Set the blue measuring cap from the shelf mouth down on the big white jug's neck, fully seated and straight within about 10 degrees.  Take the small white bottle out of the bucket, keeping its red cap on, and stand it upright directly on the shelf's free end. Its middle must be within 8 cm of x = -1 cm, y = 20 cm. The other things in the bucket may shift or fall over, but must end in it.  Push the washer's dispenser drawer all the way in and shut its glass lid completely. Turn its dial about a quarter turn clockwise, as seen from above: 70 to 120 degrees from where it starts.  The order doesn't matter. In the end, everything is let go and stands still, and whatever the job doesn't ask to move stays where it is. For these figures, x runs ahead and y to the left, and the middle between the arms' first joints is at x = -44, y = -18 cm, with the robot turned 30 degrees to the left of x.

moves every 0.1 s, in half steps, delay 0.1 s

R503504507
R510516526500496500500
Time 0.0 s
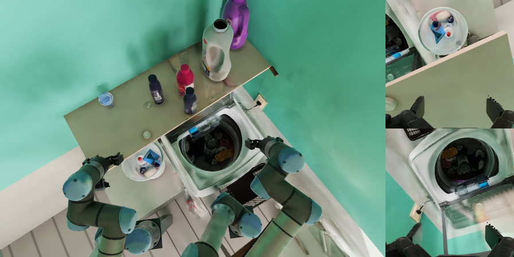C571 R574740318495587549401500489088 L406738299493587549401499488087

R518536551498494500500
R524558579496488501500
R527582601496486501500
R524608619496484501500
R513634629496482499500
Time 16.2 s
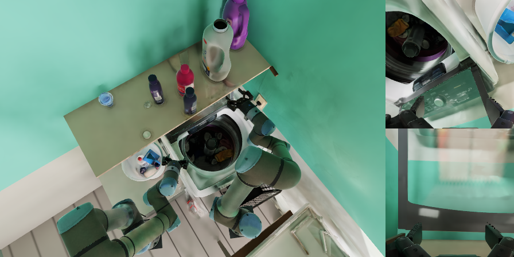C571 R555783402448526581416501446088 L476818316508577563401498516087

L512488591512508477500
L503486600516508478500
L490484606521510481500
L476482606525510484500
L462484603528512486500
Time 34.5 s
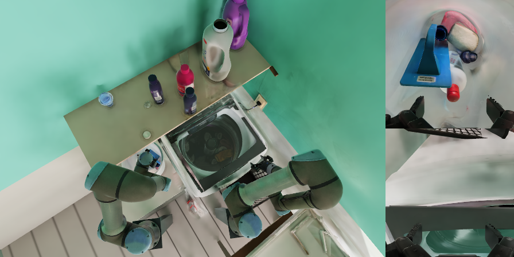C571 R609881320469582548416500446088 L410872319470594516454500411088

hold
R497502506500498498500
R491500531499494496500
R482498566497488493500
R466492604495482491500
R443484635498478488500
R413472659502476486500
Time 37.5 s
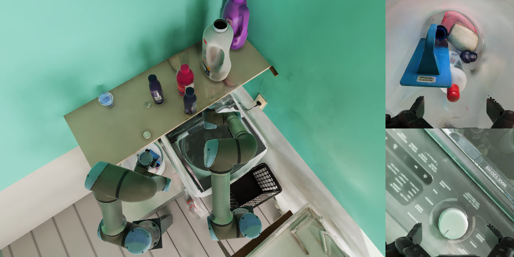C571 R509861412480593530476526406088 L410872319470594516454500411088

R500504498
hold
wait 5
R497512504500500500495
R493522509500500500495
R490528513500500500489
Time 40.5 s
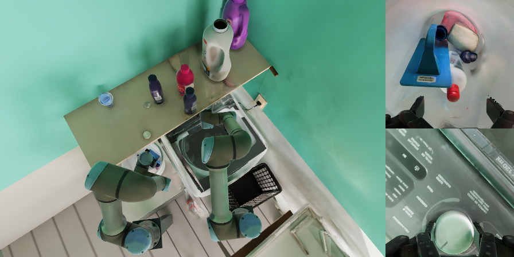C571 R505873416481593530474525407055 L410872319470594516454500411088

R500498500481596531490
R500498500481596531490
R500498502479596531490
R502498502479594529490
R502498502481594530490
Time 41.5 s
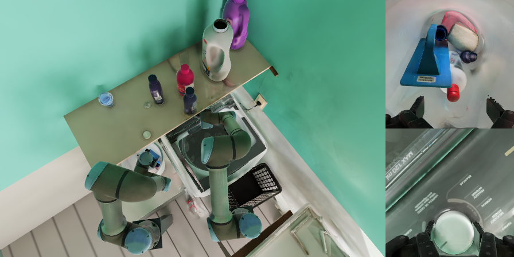C571 R504873415480593530405474520055 L410872319470594516454500411088

R504498501500500500516
R504498501500500500516
R504496501500500500526
R504494501500500500519
R507486497500502500511
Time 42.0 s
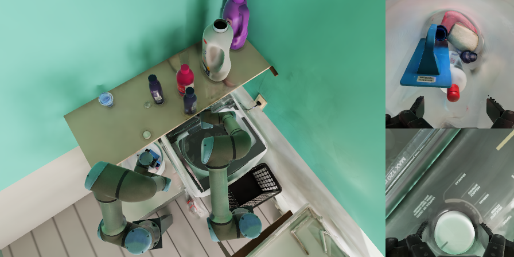C571 R504873415480593530407473525077 L410872319470594516454500411088

R507478495
R507470493
R505470493
R505472493
R507472493
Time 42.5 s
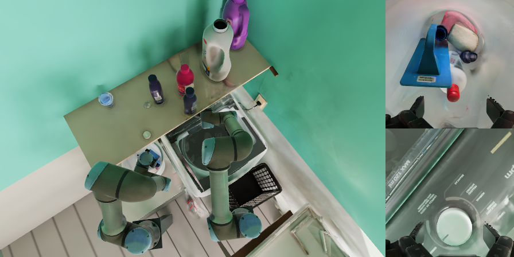C571 R506868414481593530407473526083 L410872319470594516454500411088

R507472493500500500505
R507470493500500500505
R503482496500500500505
R502490498
hold
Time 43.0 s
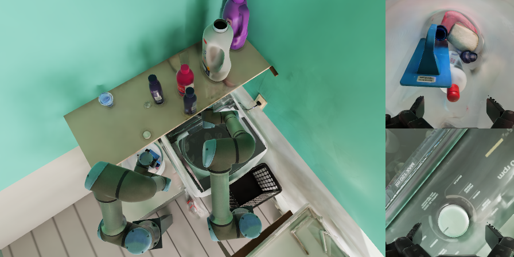C571 R507863412481594530407473526088 L410872319470594516454500411088

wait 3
R500494488498498502500
R499480453491492509500
R499460401479486517500
R495436349471482528500
R487414308466482537500
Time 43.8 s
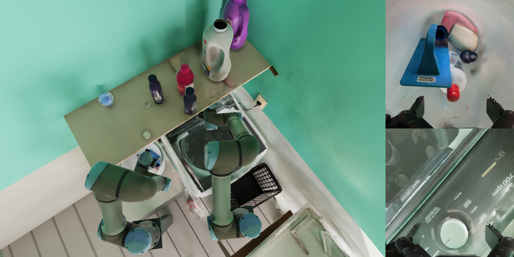C571 R506858400472594520408468523088 L410872319470594516454500411088

R477396280465484545500
R469386267466486551500
R463384270469492554500
R459392289474498553500
R462406324479502545500
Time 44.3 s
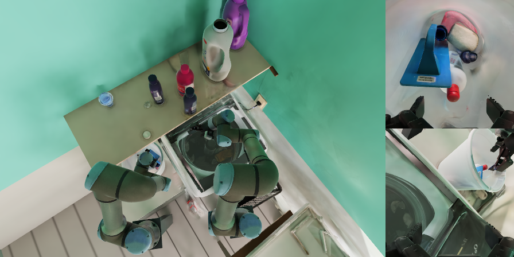C571 R500834349438578492423441526088 L410872319470594516454500411088

R468428368486504536500
R480454420492504523500
R491480466497502510500
R499496494
hold
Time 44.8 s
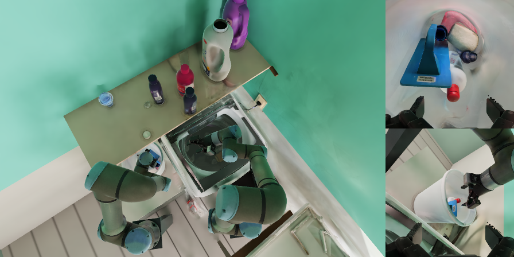C571 R495821326423562487438429533088 L410872319470594516454500411088

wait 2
R492494497500500502500
R477476488497500508500
R453448475493500517500
R431420461490500529500
R414392452486500536500
R405372445483504542500
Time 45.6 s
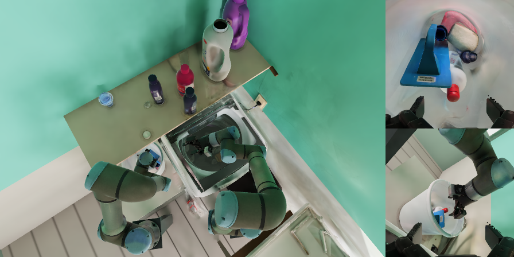C571 R486811321415551484447423537088 L410872319470594516454500411088

R404354443479506543500
R406342443477510547500
R413334446475512547500
R422334454473518546500
R435342460471520542500
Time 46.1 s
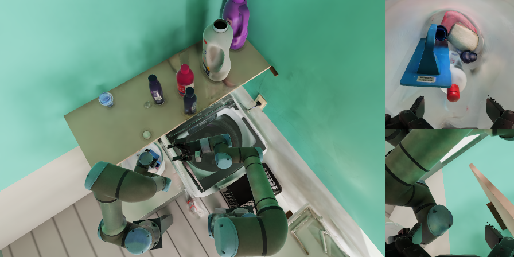C571 R464776309402514485480418554088 L410872319470594516454500411088

R448356468472524540500
R462372474472524534500
R474390484473526530500
R484408487474524524500
R493430491477524519500
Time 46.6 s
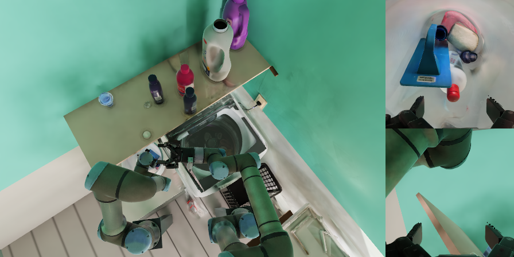C571 R454746302401484504514432572088 L410872319470594516454500411088

R497448493482520513500
R501464496486516510500
R500478498493510507500
R500492498
hold
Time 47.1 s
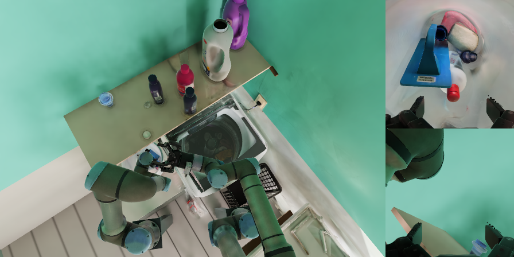C571 R454736301405476520530442576088 L410872319470594516454500411088

hold
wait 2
R499496506498500500500
R493486521494502501500
R481470546485504504500
R469458570479508507500
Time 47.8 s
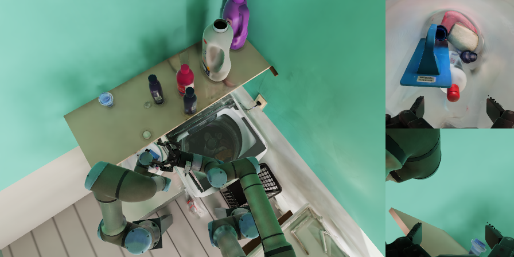C571 R453734304405476521531445577088 L410872319470594516454500411088

R458452591472512510500
R447452605468516509500
R437458618464518509500
R426468624461520506500
R418482625457522504500
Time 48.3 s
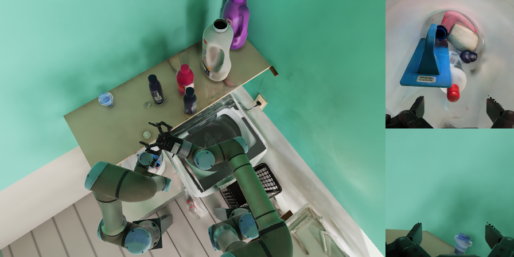C571 R442724326410477537543467584088 L410872319470594516454500411088

R411498618458526500500
R408514609458526496500
R405530595461528492500
R407542579461528490500
R412554559466528487500
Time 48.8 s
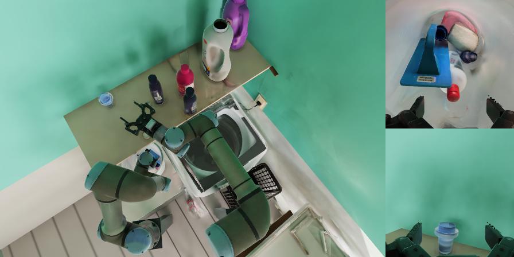C571 R421726352420496560560493580088 L410872319470594516454500411088

R422560545470526485500
R431562528474524482500
R441558515478522483500
R453552505482518483500
R464544498488516488500
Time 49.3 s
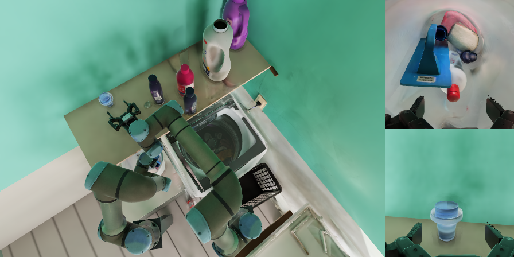C571 R405739360435520573575501566088 L410872319470594516454500411088

R474534496491512491500
R484522496495508493500
R494510499
hold
hold
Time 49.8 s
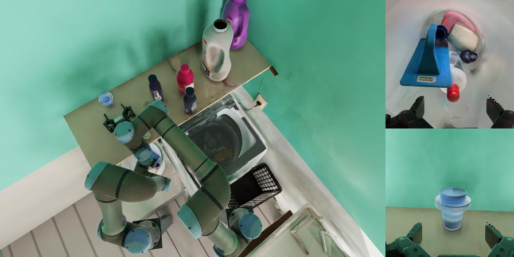C571 R401745359442528576579499561088 L410872319470594516454500411088

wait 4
R492502511
R487504520
R482506528
R482508526
R482508526500500500494
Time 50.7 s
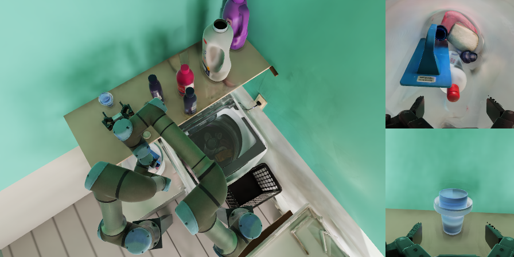C571 R398745362442528576579499561088 L410872319470594516454500411088

R482508526500500500494
R489504519500500500495
R489506517500500500495
R487508518500500500495
R482510526500500500489
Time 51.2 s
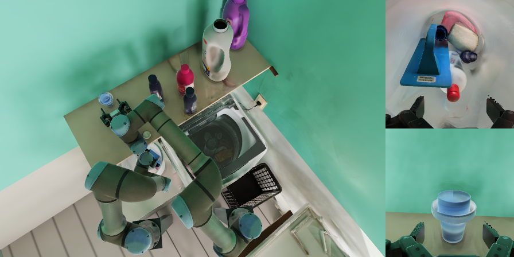C571 R394747367442527576579499561079 L410872319470594516454500411088

R482510526500500500494
R486508522500500500491
R489508519
R490506515498500500493
R490506515
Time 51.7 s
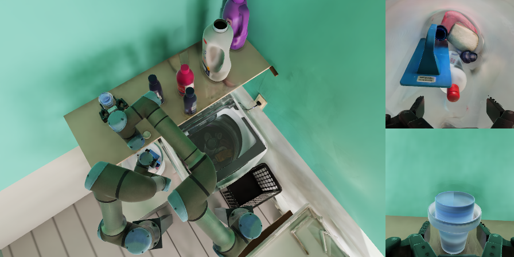C571 R391748372441527576579499561067 L410872319470594516454500411088

R493504509500500500460
R499504506500500500460
R502502500500500500460
R502498500500500500473
R500498500500500500478
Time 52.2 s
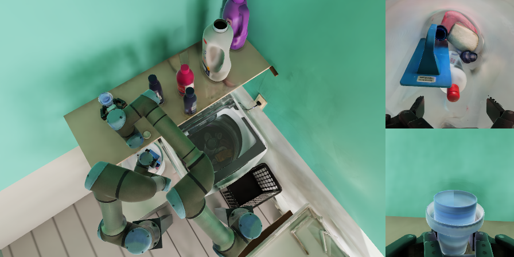C571 R390749373441528576579500561041 L410872319470594516454500411088

R500498500500500500478
R500498500500500500478
hold
hold
hold
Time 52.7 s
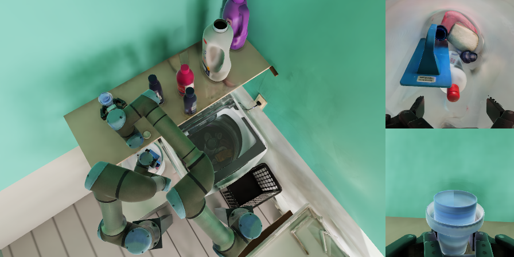C571 R390749373441528576579499561041 L410872319470594516454500411088

hold
R503490496
R505478495
R507468491
R508462489502498498490
R510466485507496493490
R513466484512494488490
R515470482515494482490
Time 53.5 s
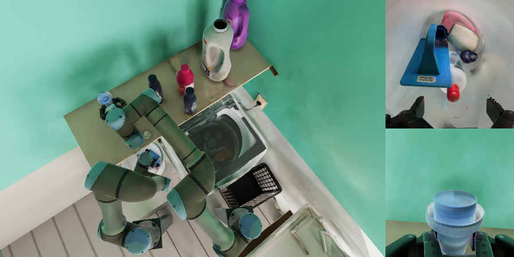C571 R391743371441528576578496562041 L410872319470594516454500411088

R515472480516492478490
R510482485510496485490
R511482483510494485490
R511480483513494484490
R510480485512494486490
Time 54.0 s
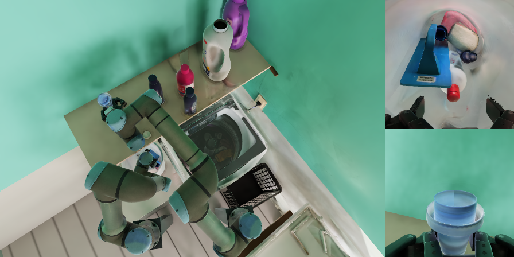C571 R394739368441528576574479564041 L410872319470594516454500411088

R510482485512496488490
R511480483513494484490
R508480485510494485490
R510480485512494486490
R513478484514494486490
